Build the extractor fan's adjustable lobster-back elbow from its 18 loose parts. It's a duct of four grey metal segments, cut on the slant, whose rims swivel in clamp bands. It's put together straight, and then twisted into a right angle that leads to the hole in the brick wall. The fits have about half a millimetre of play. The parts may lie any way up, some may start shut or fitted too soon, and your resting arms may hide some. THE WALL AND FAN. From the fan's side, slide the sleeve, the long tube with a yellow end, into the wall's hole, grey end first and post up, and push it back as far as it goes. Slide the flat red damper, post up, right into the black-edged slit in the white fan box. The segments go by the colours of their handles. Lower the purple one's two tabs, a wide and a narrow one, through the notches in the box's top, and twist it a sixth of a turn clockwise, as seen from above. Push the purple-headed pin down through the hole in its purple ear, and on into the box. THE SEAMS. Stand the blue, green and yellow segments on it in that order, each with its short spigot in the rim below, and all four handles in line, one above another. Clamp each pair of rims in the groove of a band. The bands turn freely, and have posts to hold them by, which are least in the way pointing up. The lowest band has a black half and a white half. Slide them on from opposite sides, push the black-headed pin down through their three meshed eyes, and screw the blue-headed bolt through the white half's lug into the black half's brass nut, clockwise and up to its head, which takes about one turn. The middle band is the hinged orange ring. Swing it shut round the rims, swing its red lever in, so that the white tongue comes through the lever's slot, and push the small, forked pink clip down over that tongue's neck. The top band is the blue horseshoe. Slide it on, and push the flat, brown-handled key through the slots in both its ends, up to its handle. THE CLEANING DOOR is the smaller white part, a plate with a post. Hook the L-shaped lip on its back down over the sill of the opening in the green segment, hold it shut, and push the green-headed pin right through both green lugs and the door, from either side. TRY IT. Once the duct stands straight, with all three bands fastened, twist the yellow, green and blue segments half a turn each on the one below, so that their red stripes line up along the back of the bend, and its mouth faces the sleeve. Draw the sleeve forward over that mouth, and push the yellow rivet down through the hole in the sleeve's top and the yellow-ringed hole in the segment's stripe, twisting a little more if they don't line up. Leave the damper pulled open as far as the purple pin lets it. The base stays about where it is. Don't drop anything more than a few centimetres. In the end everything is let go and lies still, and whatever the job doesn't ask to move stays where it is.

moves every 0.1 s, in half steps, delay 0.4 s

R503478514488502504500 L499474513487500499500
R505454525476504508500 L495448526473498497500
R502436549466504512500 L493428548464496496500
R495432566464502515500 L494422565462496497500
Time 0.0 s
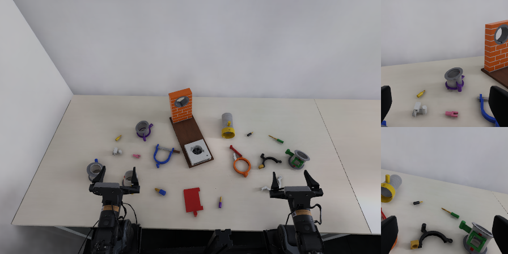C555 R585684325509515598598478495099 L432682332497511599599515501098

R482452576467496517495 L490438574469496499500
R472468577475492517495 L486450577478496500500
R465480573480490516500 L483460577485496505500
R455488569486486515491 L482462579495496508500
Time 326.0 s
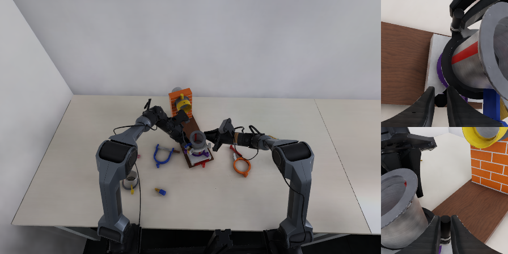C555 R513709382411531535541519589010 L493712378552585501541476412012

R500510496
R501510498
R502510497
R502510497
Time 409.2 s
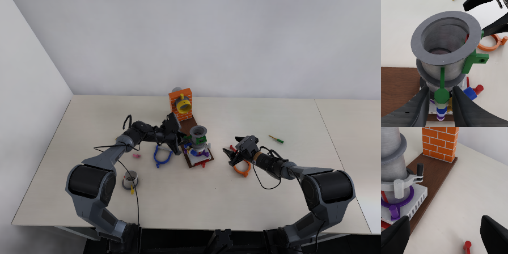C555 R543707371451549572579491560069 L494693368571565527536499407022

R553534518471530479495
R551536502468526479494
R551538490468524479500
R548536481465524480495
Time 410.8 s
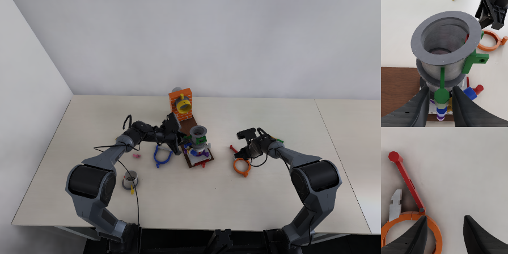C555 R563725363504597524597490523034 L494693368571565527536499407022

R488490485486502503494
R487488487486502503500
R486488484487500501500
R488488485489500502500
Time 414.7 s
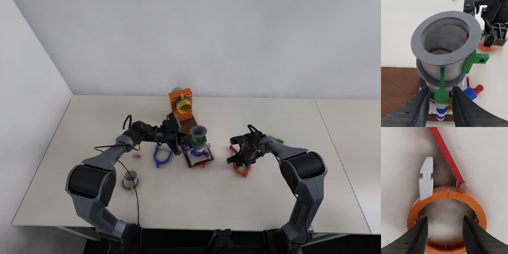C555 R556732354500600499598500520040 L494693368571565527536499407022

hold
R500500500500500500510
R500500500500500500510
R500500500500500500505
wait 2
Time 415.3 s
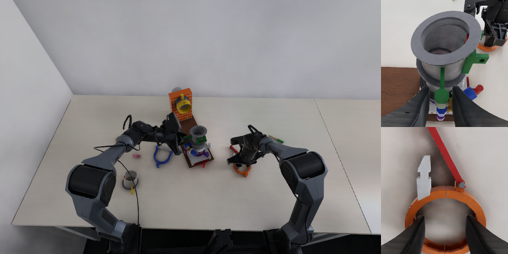C555 R556732354500600499598500519047 L494693368571565527536499407022

hold
R500500500500500500510
R500500500500500500510
R500500500500500500506
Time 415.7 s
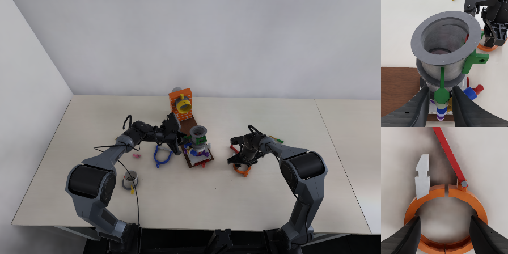C555 R556732354500600499598500519051 L494693368571565527536499407022

hold
hold
hold
R498500499500500500510
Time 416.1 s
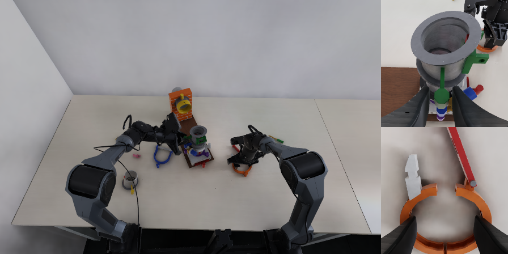C555 R556732354500600499598500519060 L494693368571565527536499407022

R500500500500500500510
R500500500500500500506
hold
hold
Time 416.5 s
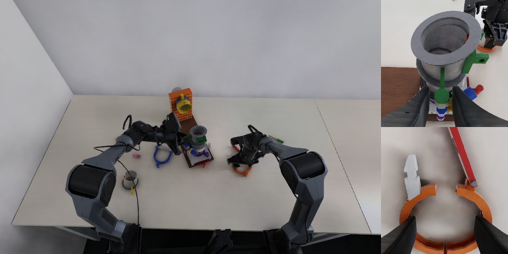C555 R556732354500600499598500519065 L494693368571565527536499407022

hold
R500500500500500500511
R500500500500500500511
R500500500500500500506
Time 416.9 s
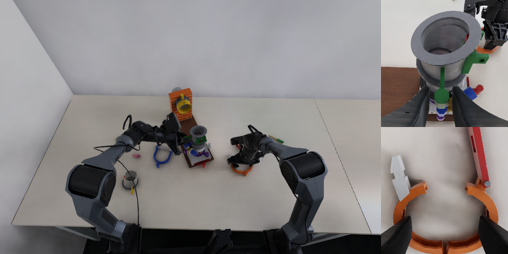C555 R556732354500600499598500519070 L494693368571565527536499407022

hold
hold
hold
R500500500500500500510
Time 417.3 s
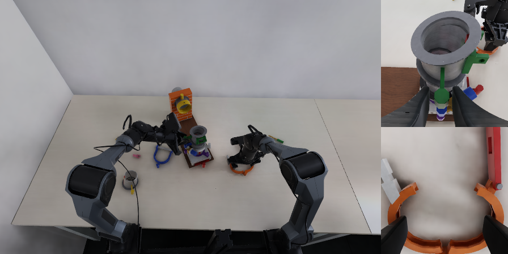C555 R556732354500600499598500519079 L494693368571565527536499407022

R500500500500500500510
R500500500500500500506
hold
hold
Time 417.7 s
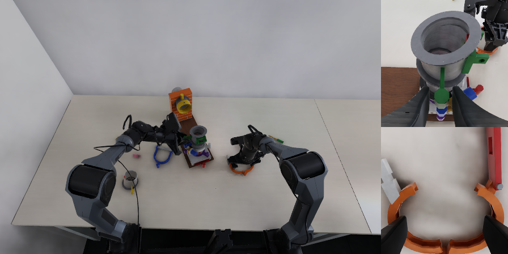C555 R556732354500600499598500519084 L494693368571565527536499407022

hold
R498500499500500500510
R498500499500500500510
R500500500500500500506
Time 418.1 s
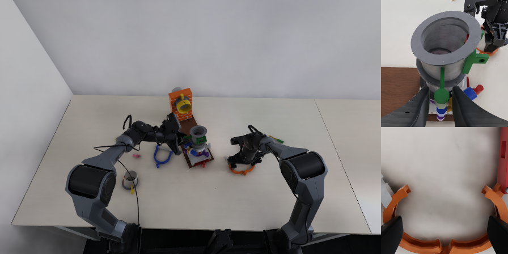C555 R556732354500600499598500519089 L494693368571565527536499407022

hold
hold
hold
hold
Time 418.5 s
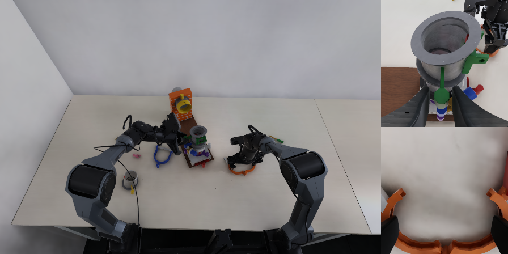C555 R556732354500600499598500519098 L494693368571565527536499407022

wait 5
R499472497500502500475 L480486490498496496500
R499444497501502498475 L461470482495492492500
R500440488509514494477 L458470473489482483512
R502444482515524491488 L464480472484474477512
R501458477523532491487 L472490473481470474515
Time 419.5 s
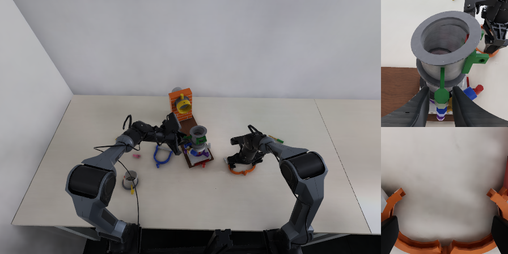C555 R556732354500600499598500519087 L494692368572564527536500407022

R505470470524534492492 L475492476481468471510
R503474473528534494488 L475494479481466471513
R500474478531534496491 L474494481481466471509
R498478489523522498500 L480498490487476480505
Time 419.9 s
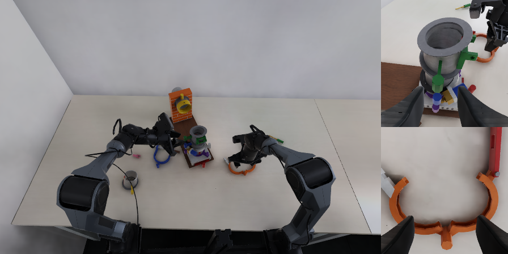C555 R557724350505600504600495508060 L488687363574559532546491411038

R498480492522520502492 L480500494489476483509
R497482491521518504492 L480502494489478483509
R498482489520518506500 L478502493488478485500
R496484495516512505500 L482504498492482490500
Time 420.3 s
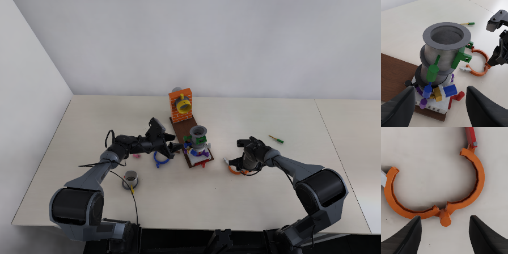C555 R558721345511598516599491488047 L484685360577550540557475422053

R496486495516512505492 L488504500494488494500
R494486494516512505492 L491506503497492498500
R494486491517514506500 L491506503498494499500
R494484491517512506500 L492508502497494501500
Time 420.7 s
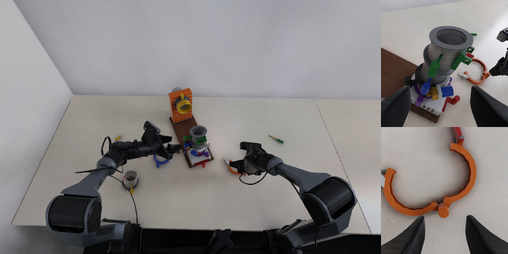C555 R558720343512597523598493479042 L483684358576547544561468428060

R495486497513508506500 L492508502
R494490501509504504500 L492506502
R495492504505500503500 L494504501
R495492504
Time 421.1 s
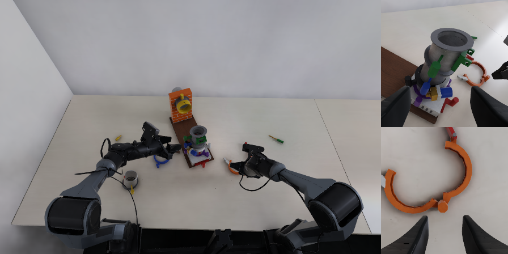C555 R558719341512595530596498471035 L482685359576546546563467429060

R497492505
R495492504
R496494502
R497496501
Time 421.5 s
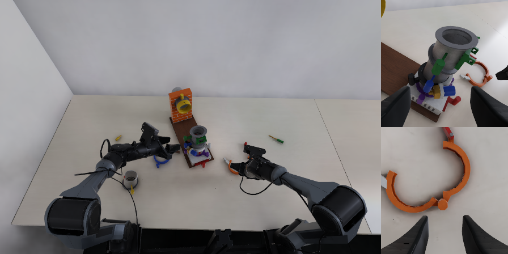C555 R558718341511594531595499469035 L481685359575547546564467431060

hold
hold
hold
hold
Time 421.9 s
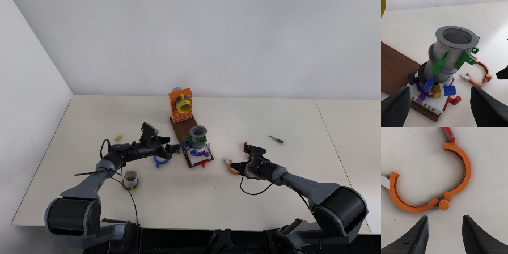C555 R558718341510594532595500470035 L481685359575547546564467431060

R502518508500500500495
R504532512500500500495
R504536512
R508538510
R511534509
R509532508
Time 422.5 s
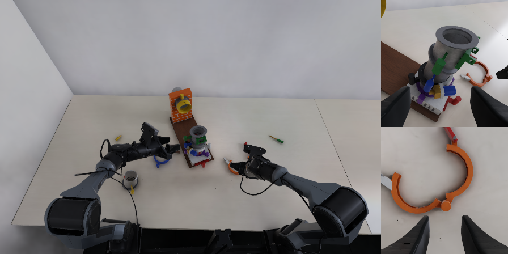C555 R557719342509594533596501471031 L481685359575547546564467431060

R508524505
R508522505
R511524505
R511526505
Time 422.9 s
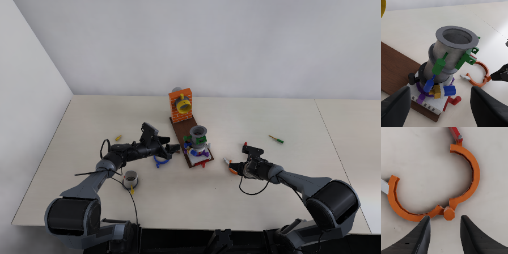C555 R557723344509594533596501471031 L481685359575547546564467431060

R511526502
R511522502
R509516501
R508510498
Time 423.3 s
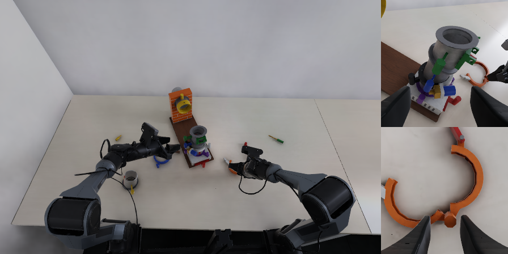C555 R557726345509594534596501471031 L481685359575547546564467431060

R508508498
R508508498
R508508498
R507508497
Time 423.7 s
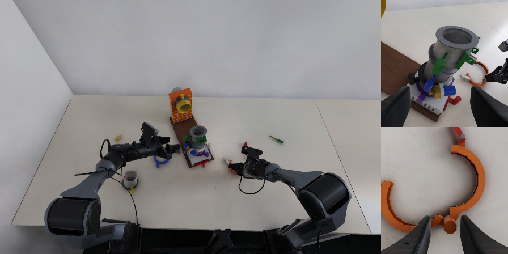C555 R558728345509594534596501471031 L481685359575547546564467431060

R506504499
R503502499
hold
R501502498500500500476
R501500498500500500476
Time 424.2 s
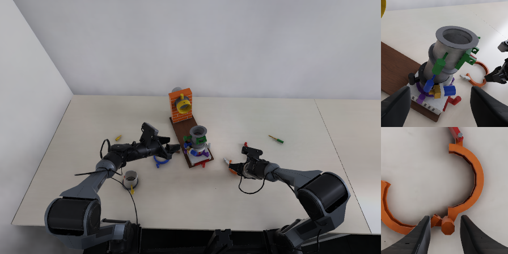C555 R558728345510594533596500470031 L481685359575547546564467431060

R500500500500500500489
R500500500500500500495
R500500500500500500495
R500500500500500500495
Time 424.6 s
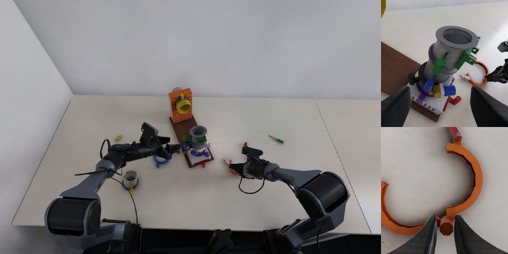C555 R559729345510594533595500470013 L481685359575547546564467431060

hold
hold
hold
hold
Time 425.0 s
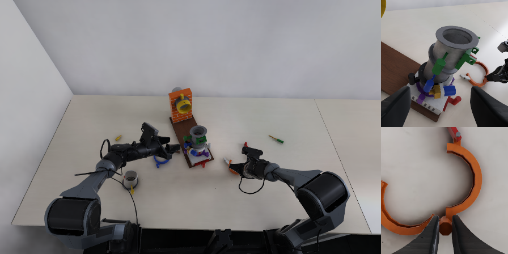C555 R559729345510594533595500470013 L481685359575547546564467431060

R499470509499496497490
R498438518498492496490
R492426542494478494490
R483428563490466493490
R478440571489456495490
R478452571488452497490
R478460567487452499490
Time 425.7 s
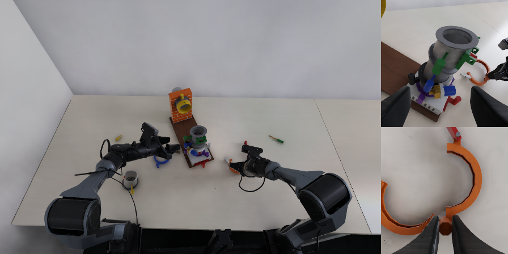C555 R559723347511595531597497474013 L481685359575547546564467431060

R478462564487452501490
R475462560491452506490
R475460557493450507490
R476460556496450509490
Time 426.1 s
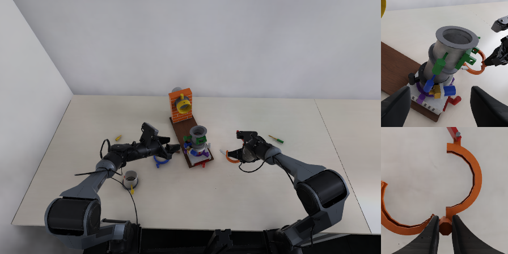C555 R556716359507596526600493499013 L481685359575547546564467431060

R476458556499450509490
R477458554502450511490
R475458553504450512490
R477456550507452514490
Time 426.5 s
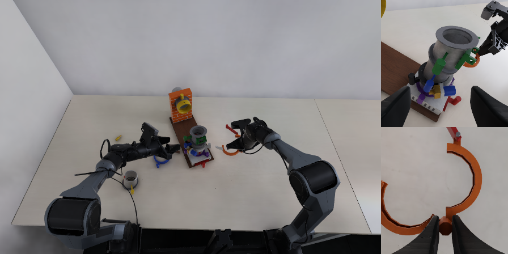C555 R553711369497598520596497529013 L481685359575547546564467431060

R476454549508452513490
R474456543511452512490
R474456540514450511490
R473458535516450513490
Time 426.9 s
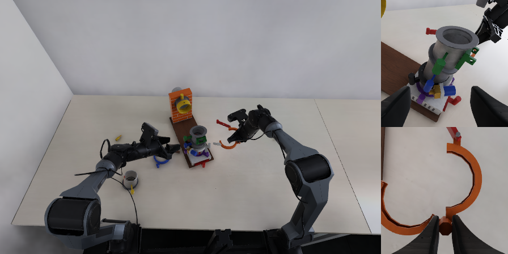C555 R551707377488598518587502550013 L481685359575547546564467431060

R470458531517452511490
R466460526518452509490
R463462521519452508490
R459466516522452507490
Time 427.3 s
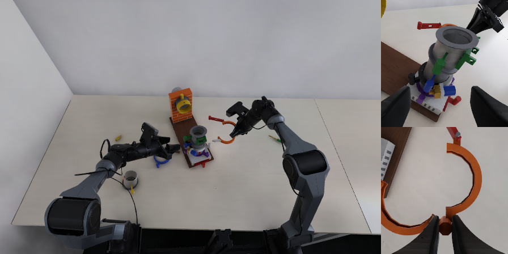C555 R549702383477596518570503571013 L481685359575547546564467431060

R456466512523452505490
R451468509524452504490
R446468506526452505490
R441468502527452503490
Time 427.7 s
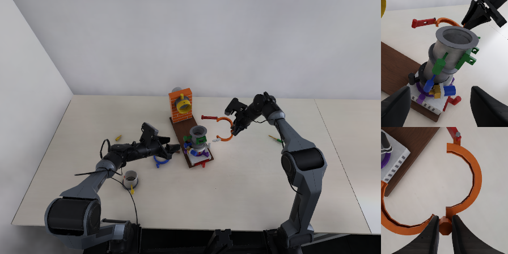C555 R545699386470593519550499587013 L481685359575547546564467431060

R441468502527454503490
R439470499524460504490
R441470495521468504490
R445472493518476505490
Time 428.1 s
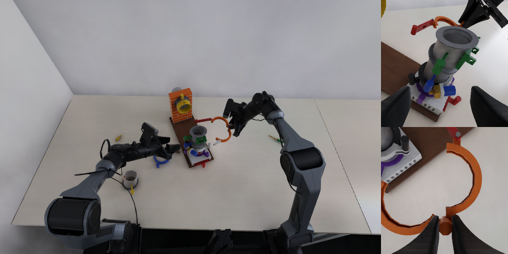C555 R540698386464591519527490596013 L481685359575547546564467431060

R458474494516484505490
R465474492511490505490
R468474491508494505490
R468474491507496507490
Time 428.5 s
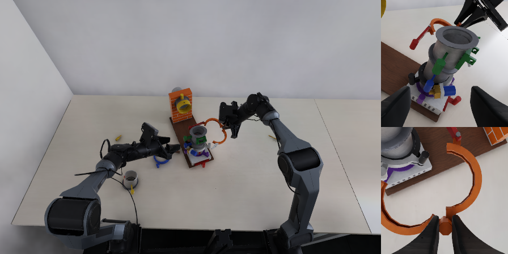C555 R533697385461590520508482598013 L481685359575547546564467431060

R470476490507496507490
R470476490508498505490
R469476489507498504490
R472474491506498506490
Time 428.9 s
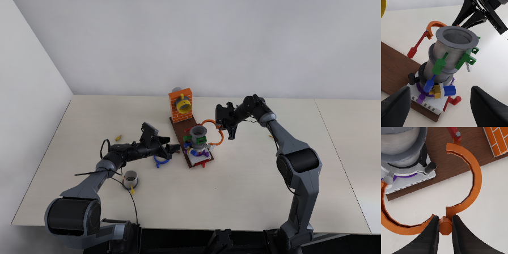C555 R529697384461590520504480598013 L481685359575547546564467431060

R481476497506500506490
R487476499507500504490
R488476500507500504490
R487476501506500506490
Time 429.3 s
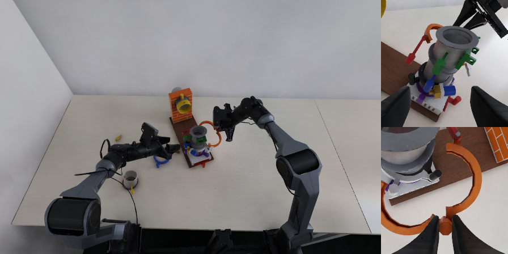C555 R527697382460589520502479598013 L481685359575547546564467431060

R487476501506500506490
R490478501504500505490
R492484502
R493490500
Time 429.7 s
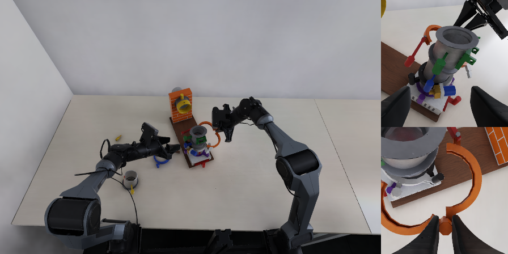C555 R526697382460589521503479598013 L481685359575547546564467431060

R494494501
R496494502
R499496502
hold
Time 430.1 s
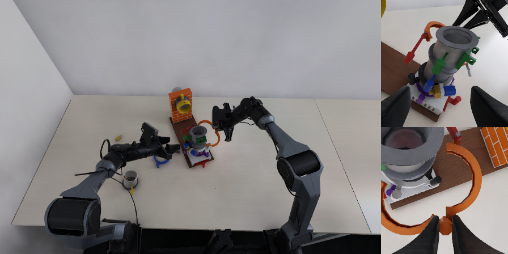C555 R526695382459588522503477597013 L481685359575547546564467431060

hold
hold
R490502493
R478502486
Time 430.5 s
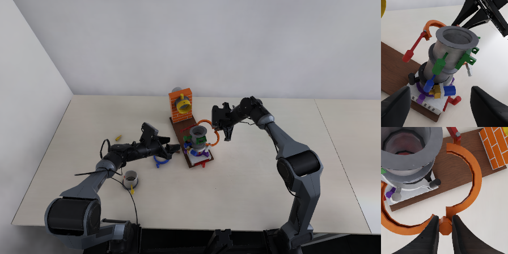C555 R525694382458588522503477597013 L481685359575547546564467431060

R473504480
R475508479
R483512482498500499490
R490512486
R492512487
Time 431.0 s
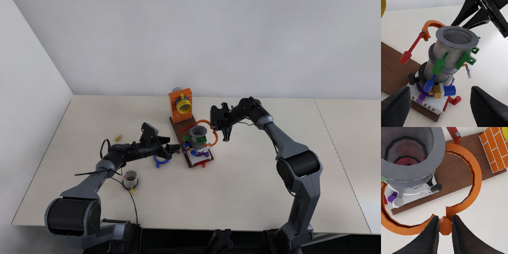C555 R522693381457587523503477597013 L481685359575547546564467431060

R492512487
R493512488498500499490
R495512490
R501512491
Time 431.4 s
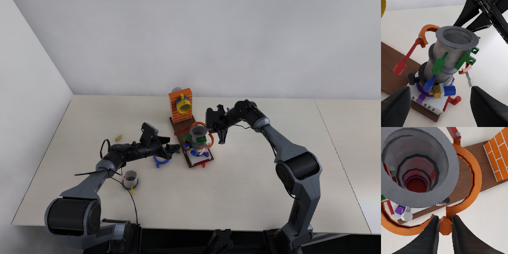C555 R518694378456587522503477597013 L481685359575547546564467431060

R503510492
R504510493
R503510495
R504510498
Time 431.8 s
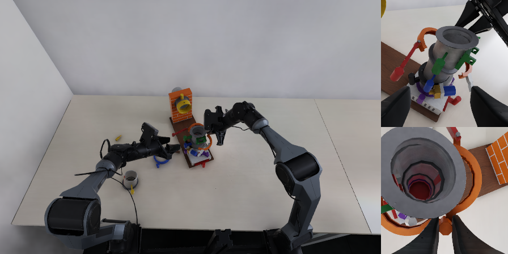C555 R517694377456587522503477597013 L481685359575547546564467431060

R504510498
R505510496
R504510498
R503506499
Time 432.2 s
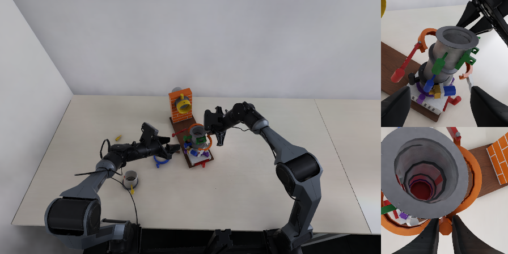C555 R517694376456587522503477597013 L481685359575547546564467431060

hold
hold
R502504497
R500504493
R500504493
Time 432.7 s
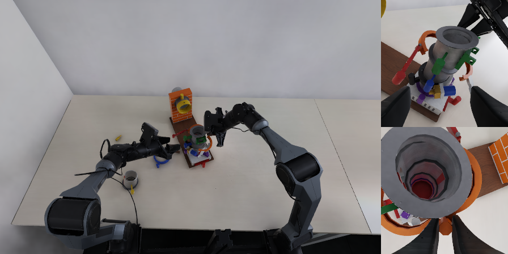C555 R517695376456587522503478597013 L481685359575547546564467431060

hold
hold
hold
hold
hold
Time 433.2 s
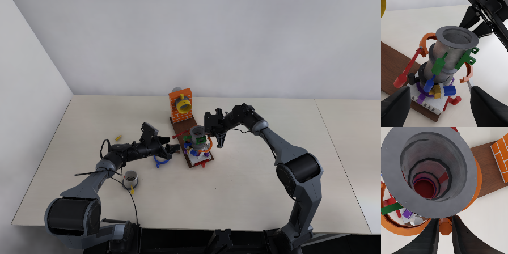C555 R517696375457588521503478597013 L481685359575547546564467431060

R499500497
R500502496502498501490
R500502496
R500502496
R499500494
R497502491
R495502485
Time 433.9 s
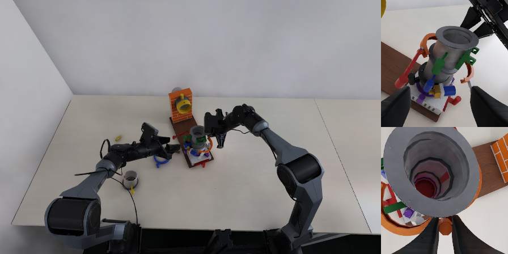C555 R517696374457587522503477597013 L481685359575547546564467431060

R495504485
R496504483
R496504483
R495504485
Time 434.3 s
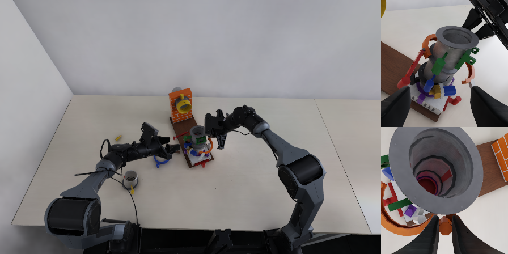C555 R518696373457587523503476597013 L481685359575547546564467431060

R498504489
R498504492
R498502496
R498502496
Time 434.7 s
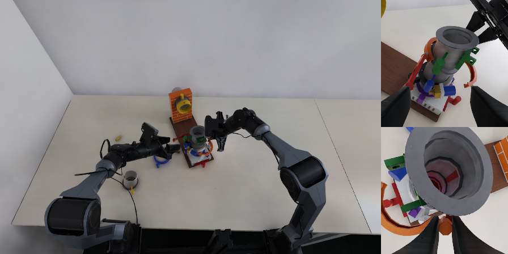C555 R517696371457587523503476597013 L481685359575547546564467431060

R498502496
R498502496
hold
hold
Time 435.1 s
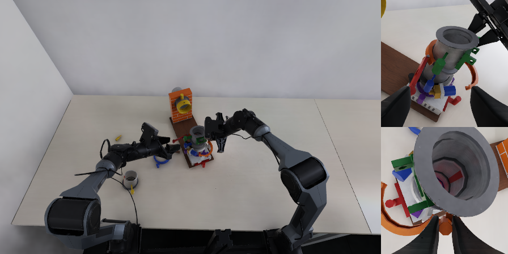C555 R517697371457587523503476597013 L481685359575547546564467431060

hold
R500500500
R502500501500500500490
hold
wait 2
